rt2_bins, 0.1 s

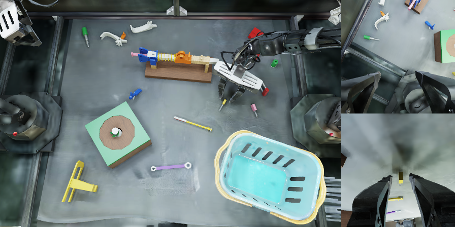R 93 -169 21, -31 18 -94, -48 -88 -1, 25. L 162 359 280, 12 -23 -97, -88 -48 1, 61. Camera -248 -5 862, 32 2 -95, 2 -100 -2

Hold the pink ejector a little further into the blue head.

0 127 128 125 128 128 128 153 128 128 128 128 128 128 0
